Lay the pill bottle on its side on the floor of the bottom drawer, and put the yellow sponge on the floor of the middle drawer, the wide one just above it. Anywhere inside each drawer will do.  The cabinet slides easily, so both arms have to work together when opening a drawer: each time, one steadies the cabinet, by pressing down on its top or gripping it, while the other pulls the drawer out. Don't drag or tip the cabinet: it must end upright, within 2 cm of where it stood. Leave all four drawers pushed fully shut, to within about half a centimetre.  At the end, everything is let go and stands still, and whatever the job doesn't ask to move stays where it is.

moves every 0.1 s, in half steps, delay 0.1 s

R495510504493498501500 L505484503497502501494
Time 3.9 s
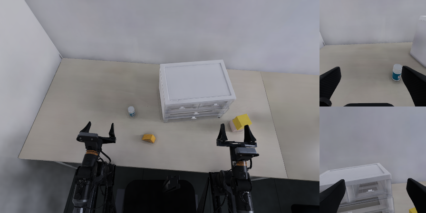C563 R576671317502482598599511500099 L430692326503521598600505496099

R492520511483494502500 L511470506496506500494
R478544520464488504491 L525434517488514501482
R467562528449482507491 L537406528485518499485
R457584527431478507485 L558382553479526501473
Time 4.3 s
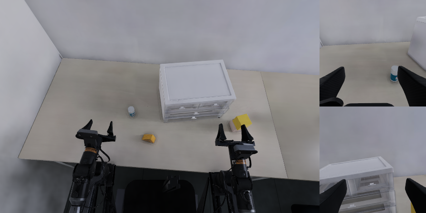C563 R574676319498494600599513502093 L432686327507526596600505492082

R450600526419478505489 L573372572475530500479
R457600523417484500484 L592382591471532503470
R464594522420492494488 L605396602471532503479
R475574526438496490486 L619424609472530506472
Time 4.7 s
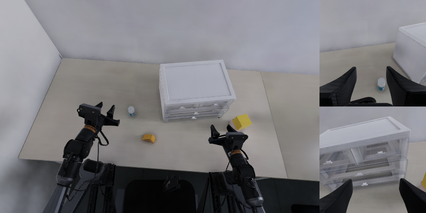C563 R567692323487538591598518507072 L444665340522539590597504474043

R484546523464502488491 L581460574482518504481
R484538530471504483495 L588472573482518504491
R469540542477504479495 L611484582478520507489
R454544555481500476495 L641482598478526509489
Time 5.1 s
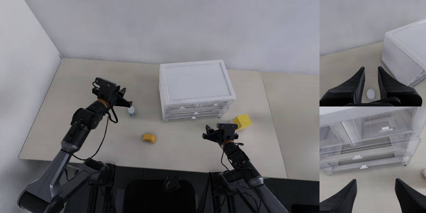C563 R563702326489562577599513504060 L460656354532550580592503461017

R444542552489494478500 L656506595478526509493
R439540543493490483500 L659524585478526509500
R449532528498490487500 L663542569479526510500
R460522520500492491500 L666554557479526510500
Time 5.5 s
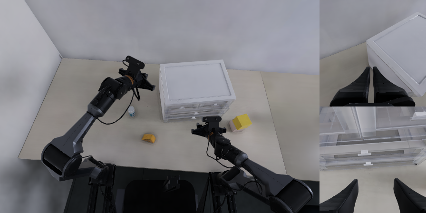C563 R553711333493571570600503507056 L485658371540562568585502448004

R479510514501496494500 L651562540482524509500
R493502510 L633562526485520508500
R501496507 L597548512489514508500
R503494508 L571534506493510505500
